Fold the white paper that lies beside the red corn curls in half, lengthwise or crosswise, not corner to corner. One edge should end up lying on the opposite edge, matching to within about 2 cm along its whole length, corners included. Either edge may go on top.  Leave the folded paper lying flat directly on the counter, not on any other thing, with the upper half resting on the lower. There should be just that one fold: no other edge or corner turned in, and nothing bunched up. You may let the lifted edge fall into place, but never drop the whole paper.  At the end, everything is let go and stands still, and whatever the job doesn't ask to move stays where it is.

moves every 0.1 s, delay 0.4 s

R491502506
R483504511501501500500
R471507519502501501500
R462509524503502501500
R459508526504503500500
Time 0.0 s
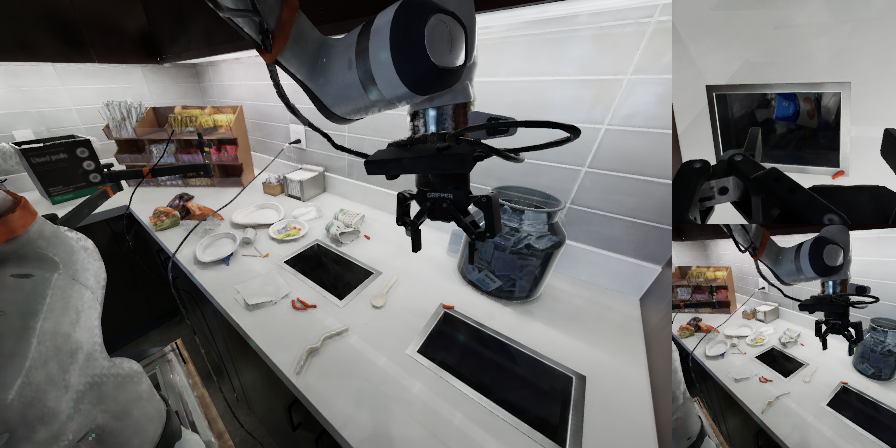C529 R545564333512596476432525569088e442461287

R457507526504504500500
R457507525505504500500
R459506524505503500500
R458507524505503500500
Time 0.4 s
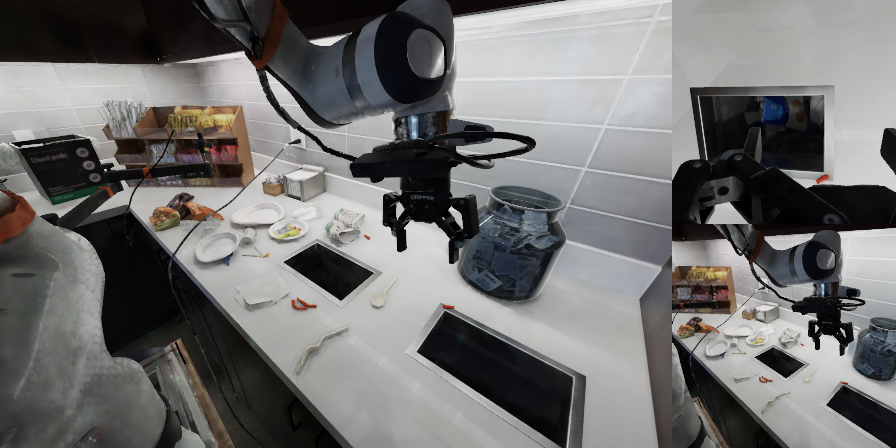C529 R539567338510597476431524569088e441460287

R458508524505504500500
R459508523505504499500
R459509524505504499500
R458510524505504500500
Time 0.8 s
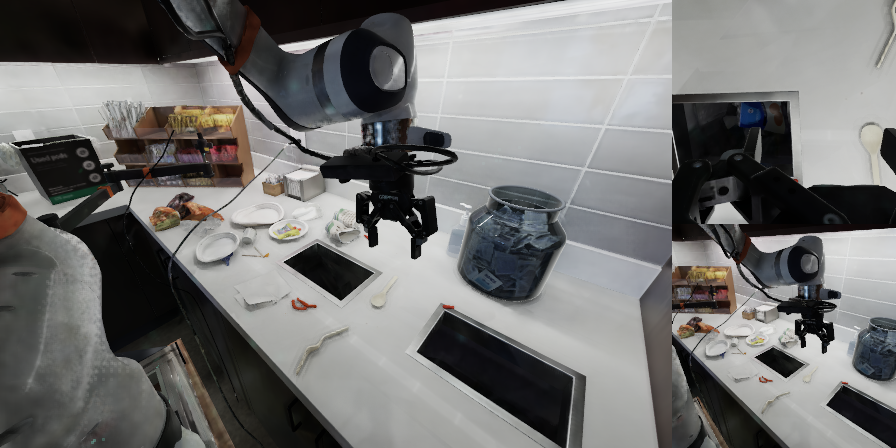C529 R527570346508597478432522570088e438460286

R459510524505504500500
R459511524504504500500
R459512524504504500500
R460512524504504500500
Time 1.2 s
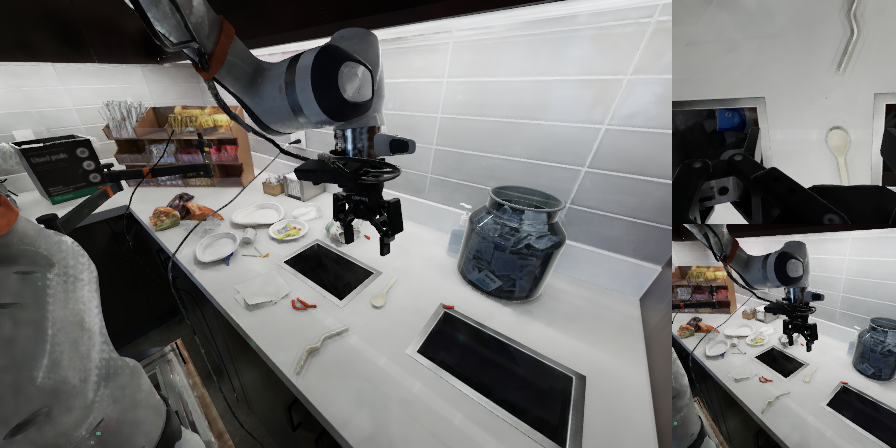C529 R517573352508598481433520572088e435460285

R460512524505504500500
R460513524505504500500
R461514524504504501500
R460515524504504501500
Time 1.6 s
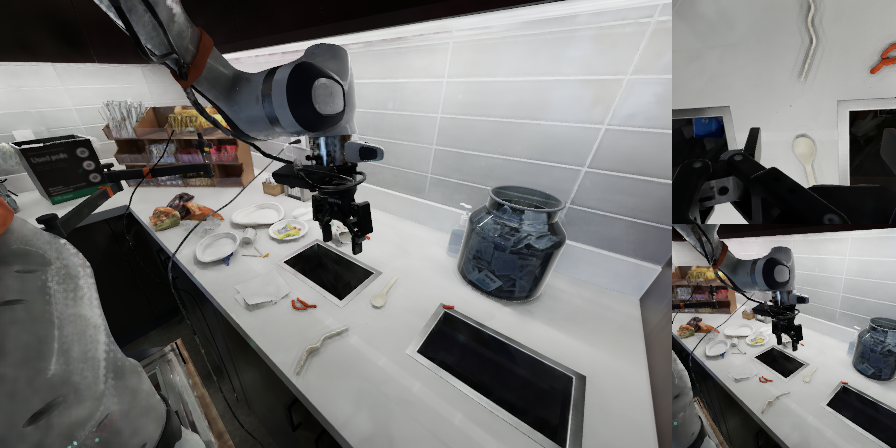C529 R504578360506598483434517574088e434460285

R460517525504504501500
R461518526504504501500
R461520526504504501500
R461521526503504501500
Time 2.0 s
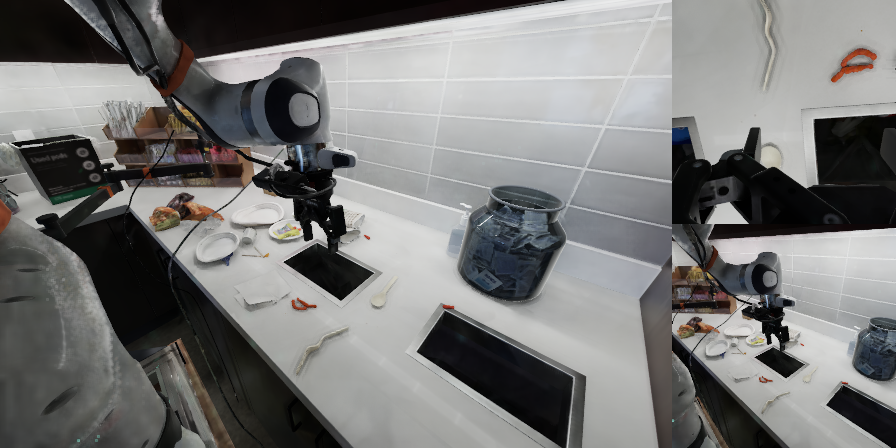C529 R492582367506599486436514575088e433461286

R461522526503504502500
R461523527503504502500
R461523527503504502500
R461524527503504502500
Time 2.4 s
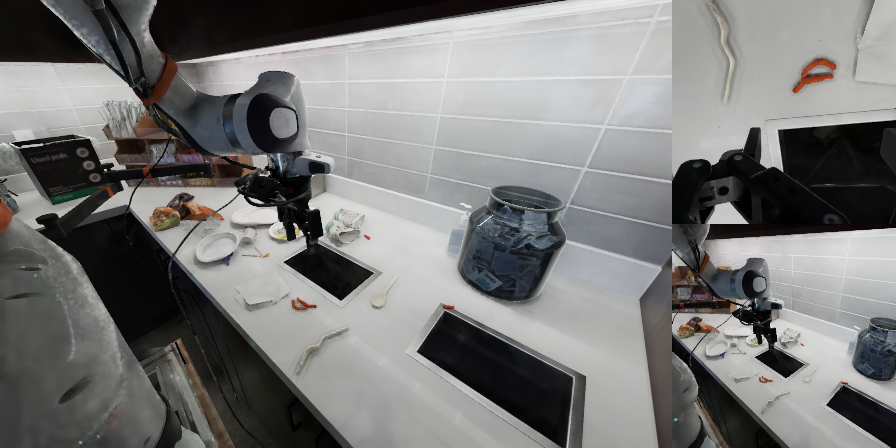C529 R481586374505599489437512577088e433461288

R461524528503504502500
R461524528503504502500
R461523529503504502500
R472517523502504502500
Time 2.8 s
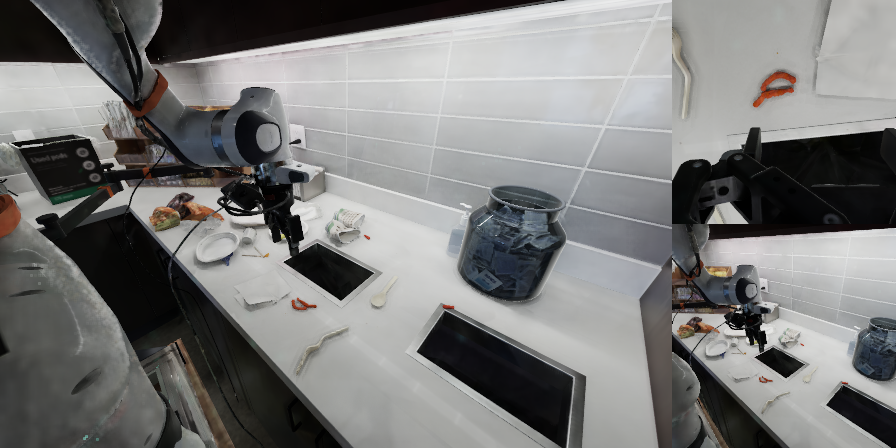C529 R471592380504600491438509578088e434461292

R473516524502503502500
R472517527502503502500
R470519529503503501500
R475517525502503501500
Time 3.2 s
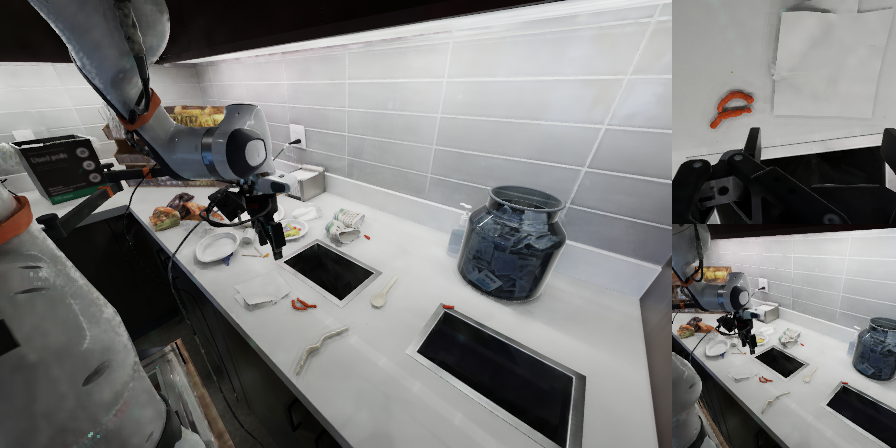C529 R458599387503600494439506579088e437462299

R477516522
R481514520
R484512520501502500500
R485511518
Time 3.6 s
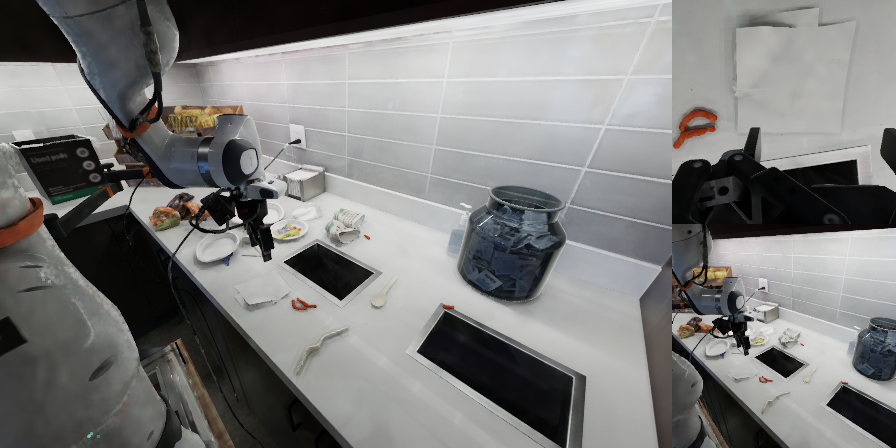C529 R449604393501600497441503581088e439463305

R487509516
R489507514
R491506514501501500500
R492505513
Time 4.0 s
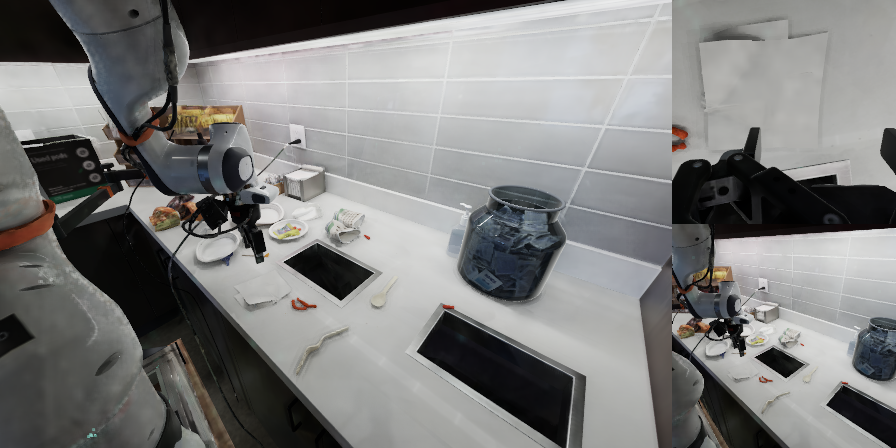C529 R444608396500600498442502581088e441464310

R492505512
R492505512501501500500
R494504511
R496503509
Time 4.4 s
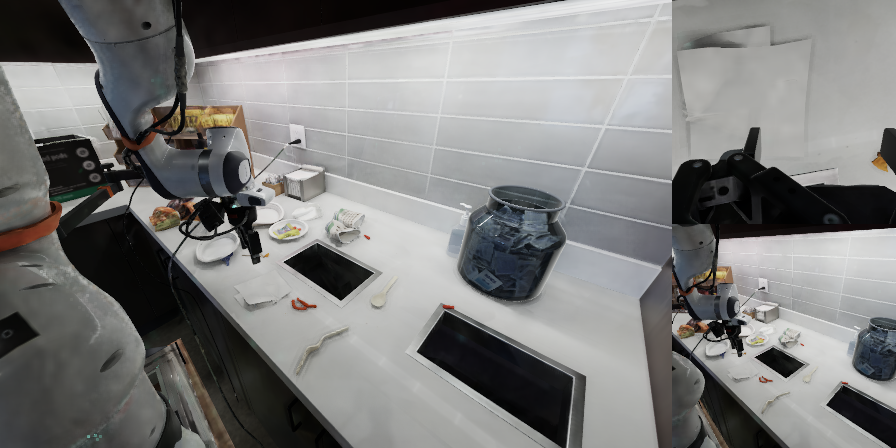C529 R440610399500600498442502581088e443466313

R498501508
R499501507
R499500507
R499500507
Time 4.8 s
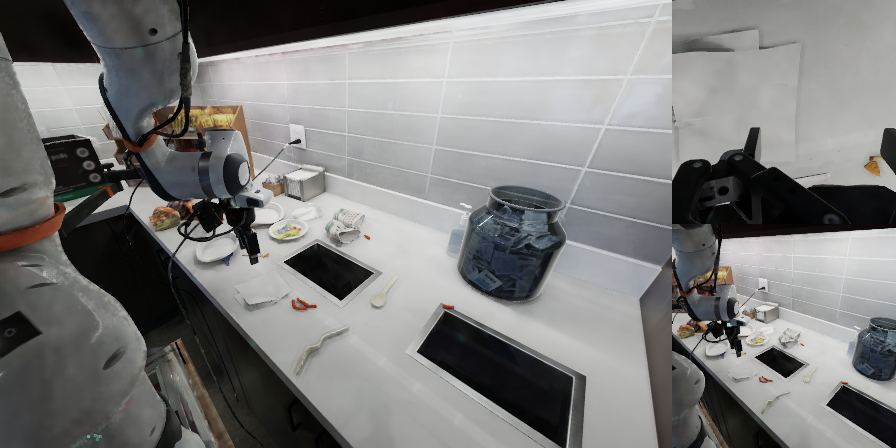C529 R439612400499600498442501582088e443466315

R499500506
R499501504
hold
hold
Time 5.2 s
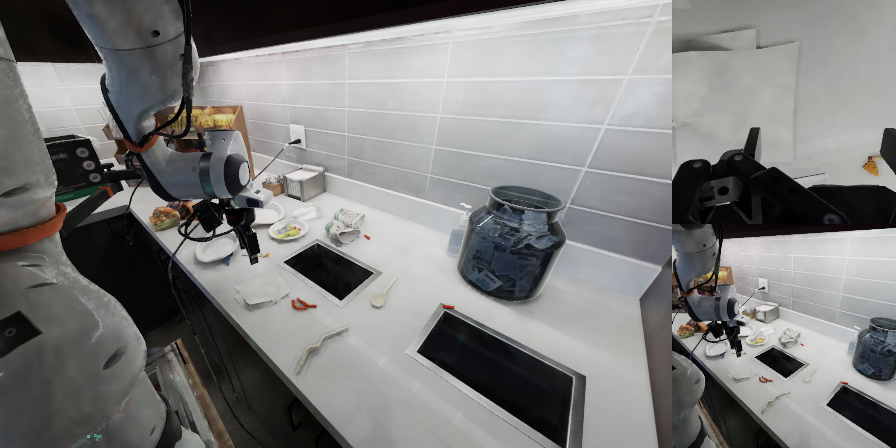C529 R438612401499600499442501582088e444466316

hold
hold
hold
hold
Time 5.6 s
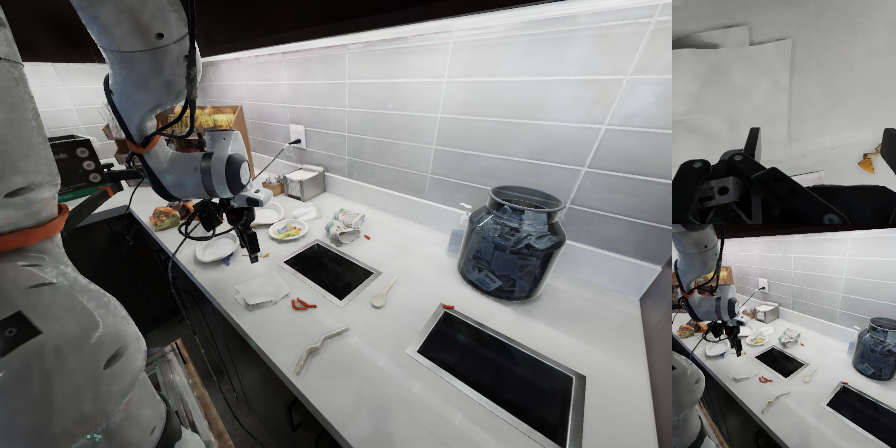C529 R438612402500600499443501582088e444467317

R502506495501500499460
R503512491501500499460
R504519487500500500460
R506524483500500500460
R506519486500501500461
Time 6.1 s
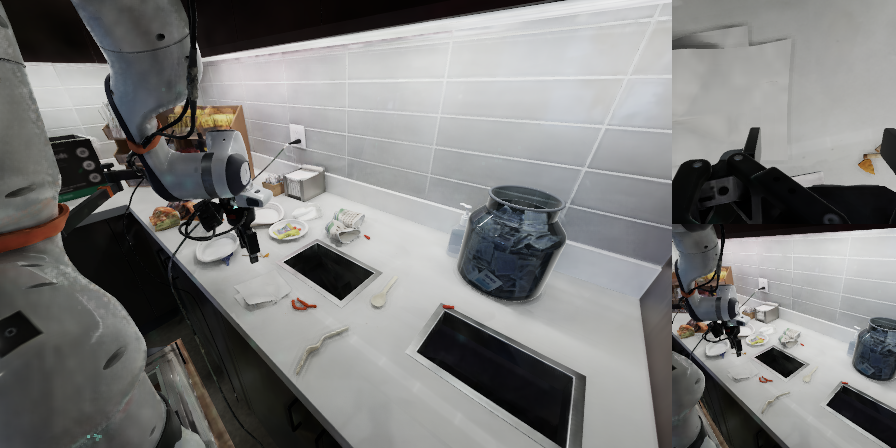C529 R438612402500600499443501582087e444467317

R506517487500501500471
R505515488500500500481
R505513489500500500491
R504511490
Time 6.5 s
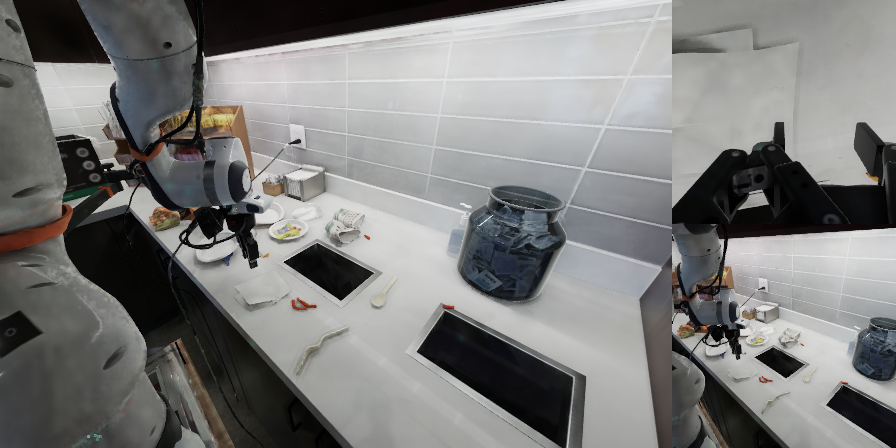C529 R438616400500600499442501582050e445468319

R503510492
R503510493
R502511494
R502509494
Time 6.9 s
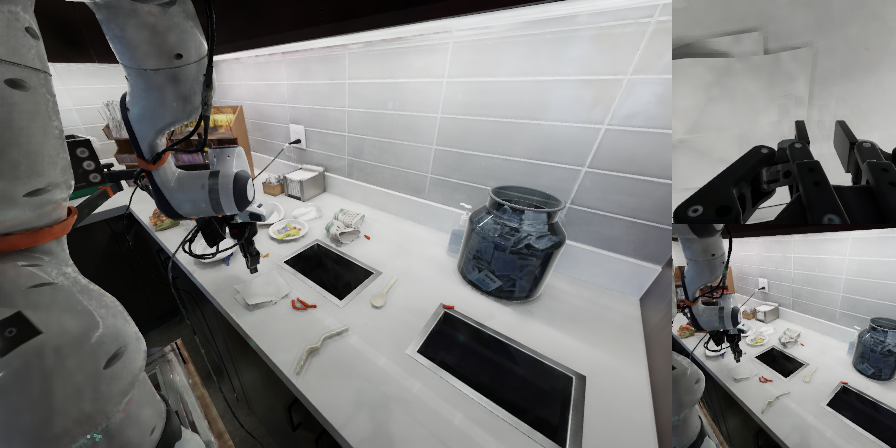C529 R439621398500600499443501582026e447469321

R502509495
R502508495
R503506496
R502504496
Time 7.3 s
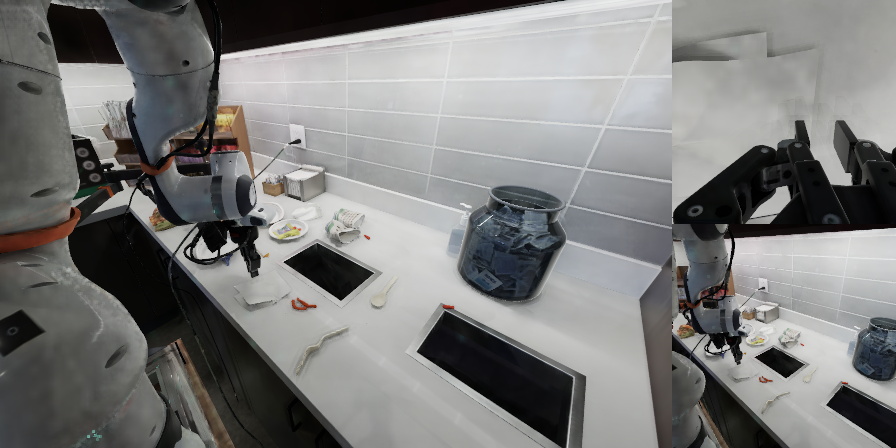C529 R440623398500600499443501582026e448470323

R503502496
R503501497
R503501497
R503501497
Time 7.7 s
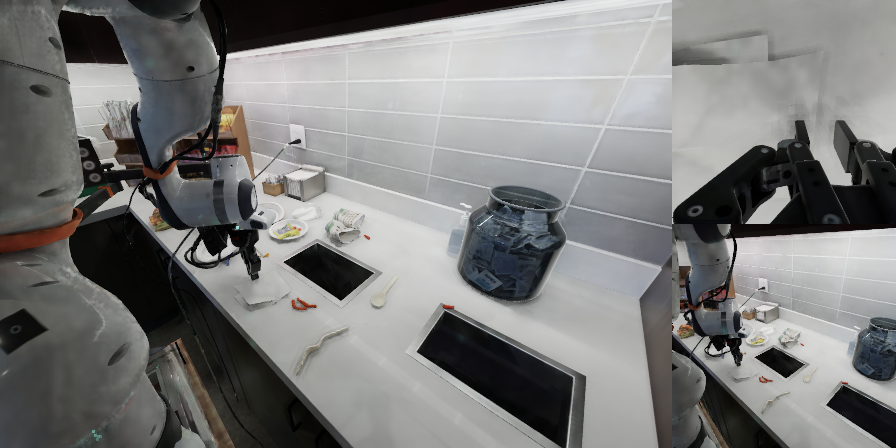C529 R440625397500600499443501582026e449471324

R502501497
R501500496
R500500497
R500499498
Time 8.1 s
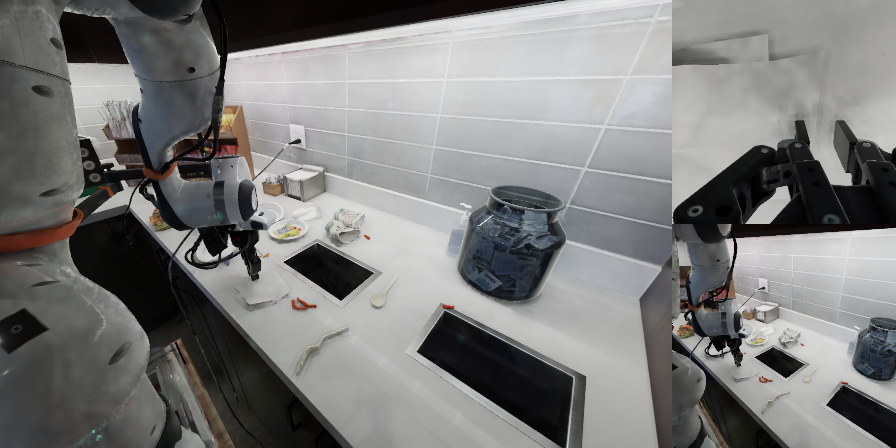C529 R440625397500600499443501582026e449471325

hold
hold
hold
hold
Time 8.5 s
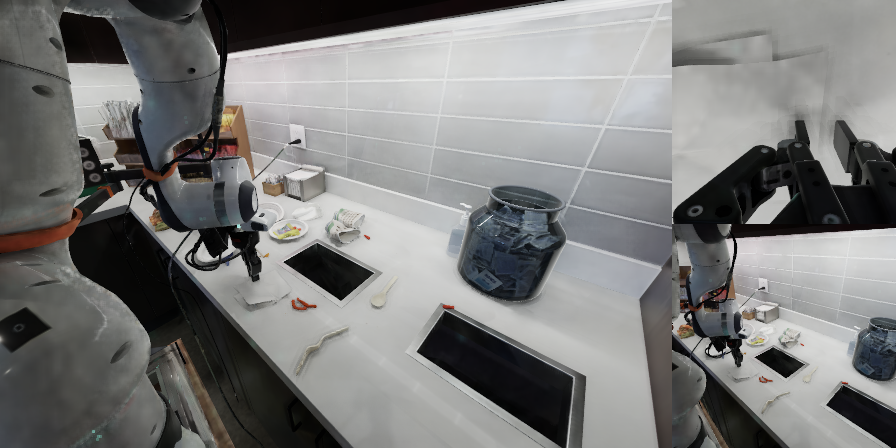C529 R440626396500600499443501582026e449471325

hold
hold
hold
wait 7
R500501500500500500474
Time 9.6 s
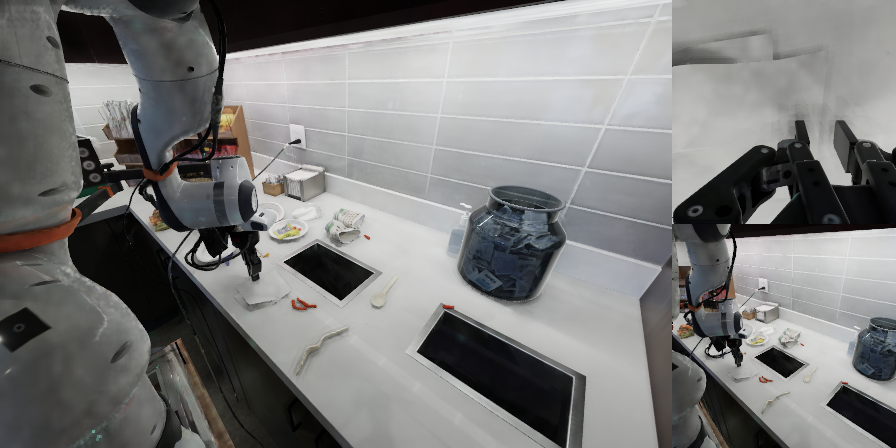C529 R440625396500600499443501582026e449471324

R500501500500500500474
R500501500500500500476
R500500500500500500486
R500500500500500500491
R500500500500500500491
R500500500500500500491
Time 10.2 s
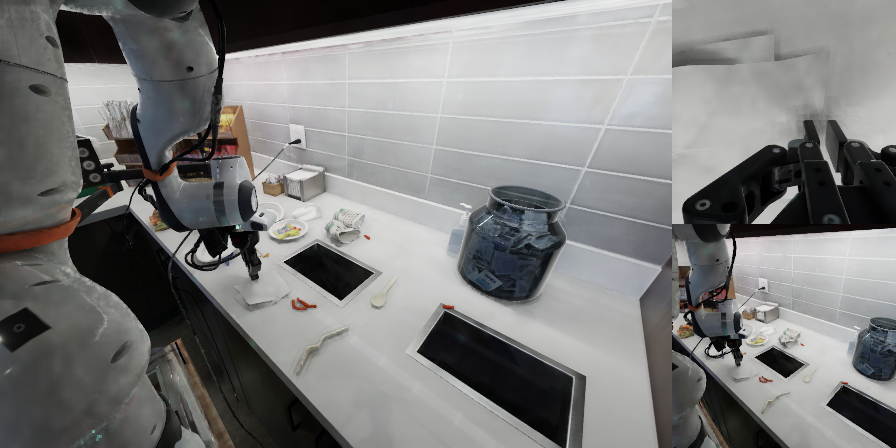C529 R440625396500600499443501582011e448471324

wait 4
R500495499
R501490499
R502482497
R502476494
R505469488
R509465482
R514466476
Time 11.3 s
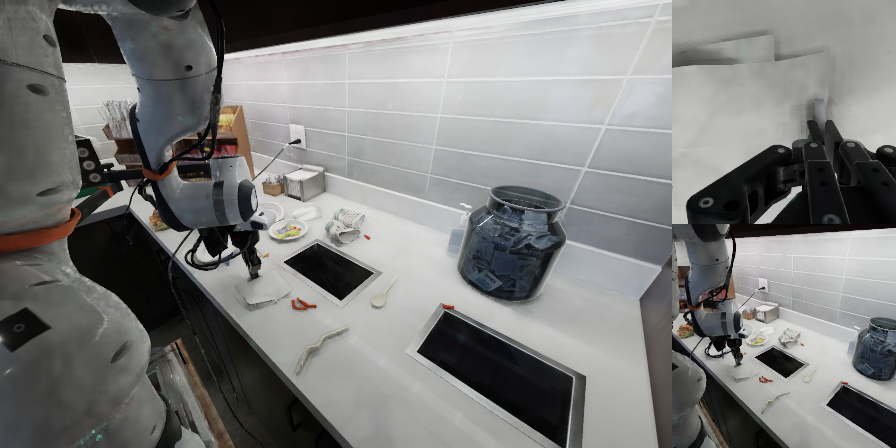C529 R441624397500600500443500582008e448470323

R518468471
R516476472
R513484475
R509490480
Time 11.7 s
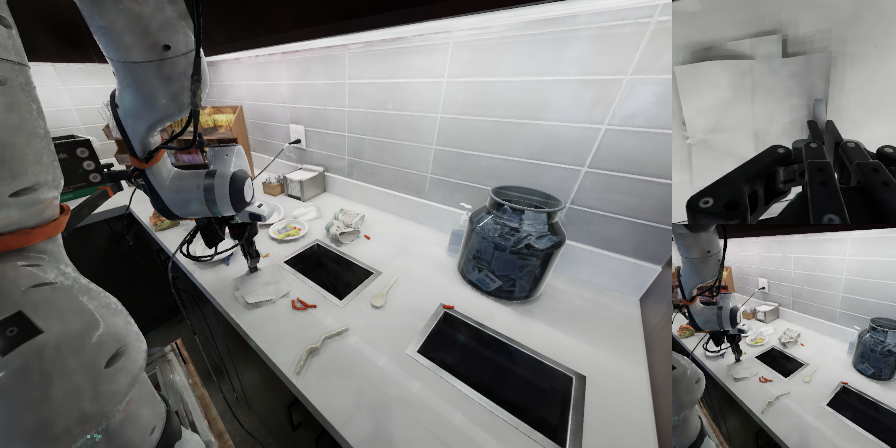C529 R442617395500600501444499583008e445467316

R506494484
R506495486
R506496488
R506496489
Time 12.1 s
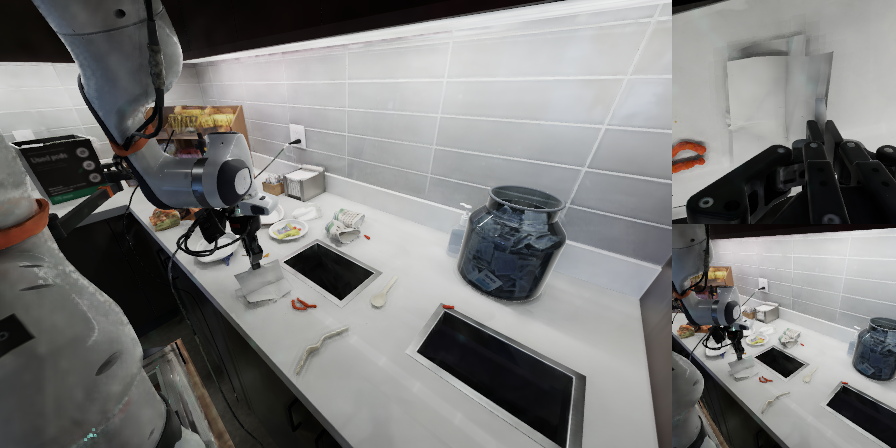C529 R446611389501600501444500583008e440463307

R505496491
R503497493
R502497495
R502498496
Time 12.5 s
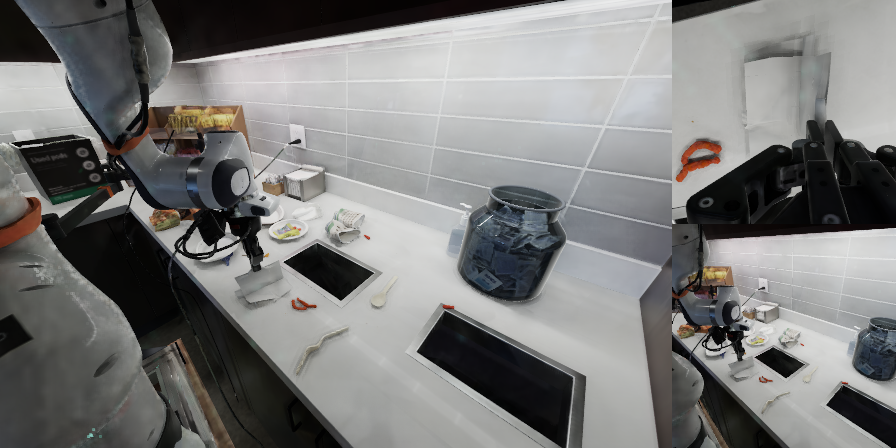C529 R448610386501600501444500583008e438462303

R501498497
R501498497498498502491
R501498498
hold
